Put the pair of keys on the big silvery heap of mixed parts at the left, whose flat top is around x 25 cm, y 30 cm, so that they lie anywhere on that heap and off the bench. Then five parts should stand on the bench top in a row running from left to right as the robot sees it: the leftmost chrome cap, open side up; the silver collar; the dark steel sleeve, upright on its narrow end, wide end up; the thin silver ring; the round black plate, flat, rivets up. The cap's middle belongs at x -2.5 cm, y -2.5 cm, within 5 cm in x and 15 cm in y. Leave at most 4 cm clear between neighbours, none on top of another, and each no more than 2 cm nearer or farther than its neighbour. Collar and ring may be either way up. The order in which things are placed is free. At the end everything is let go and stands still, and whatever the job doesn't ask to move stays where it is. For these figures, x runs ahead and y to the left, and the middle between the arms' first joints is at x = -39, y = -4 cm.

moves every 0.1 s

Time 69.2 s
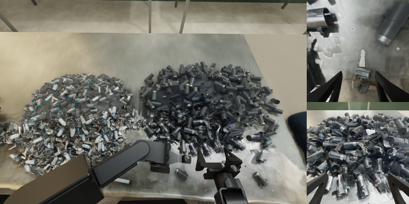C563 R559639273499538593600501501099e571635153 L513659265518598499488501401055e436590237

L497514494
L497515494
L497515494
L497514493
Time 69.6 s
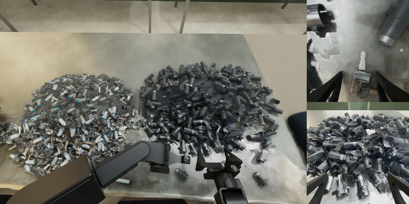C563 R559639273499538593600501501099e571635153 L513661265518598499488501401055e437591237

L497515493
L500500500500500500500
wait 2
L500502498
L500503498
L501502496499500501495
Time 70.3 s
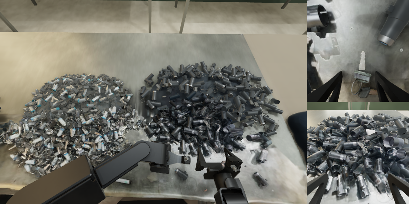C563 R559639273499538593600501501099e571635153 L513661265518598499487502401054e437591237

L501502494498500502495
L502501494498500501464
L501502496499500500466
L500502498499500499480
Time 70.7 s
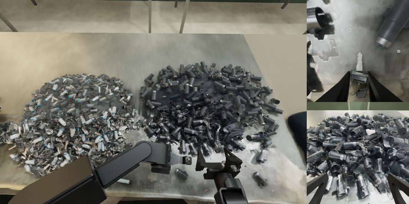C563 R559639273499538593600501501099e571635153 L514661264517599498487500401029e437591237

L499502498499500500489
L499503498499500500489
L499502498499500500489
L498488499
L497474500
L485462507502495498490
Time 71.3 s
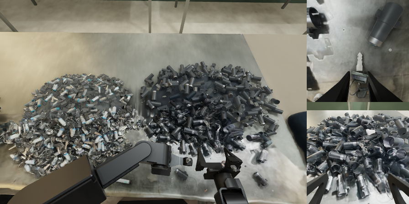C563 R559639273499538593600501501099e571635153 L513658262516599494489496401029e435590237

L473453515504489496490
L463458520505487496490
L467467516504489496490
L474472510503491497490e468481497
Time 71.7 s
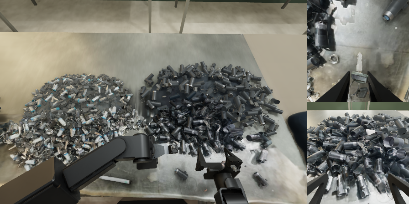C563 R559639273499538593600501501099e571635153 L500647267518598500507499400029e422587234

L485479507503495498490e480480501
L481478509504496499490
L477479508502492498490
L469477509503490498490
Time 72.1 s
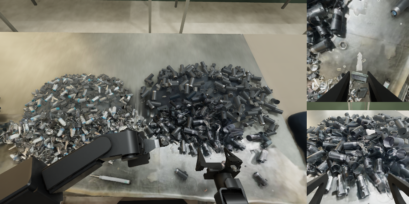C563 R559639273499538593600501501099e571635153 L493641270520598503518500402029e414582234

L478480509503494498490
L482479507502495498490e480480497
L478476510503492498490e479477497
L471472513505491499490
